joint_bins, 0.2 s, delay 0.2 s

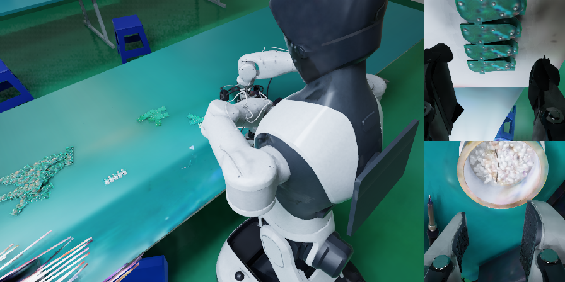R joints 0 -49 -10 -75 -8 -12 74, 476 -257 106, 0 0 -100, 77 -64 0, 40. L joints 5 -114 29 -59 -1 1 -75, 277 -103 40, -2 22 -97, -99 -11 0, 52. Camera -174 501 999, 50 -42 -76, -65 -76 0

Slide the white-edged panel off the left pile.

128 128 128 128 128 128 128 86 127 128 127 128 128 128 128 112
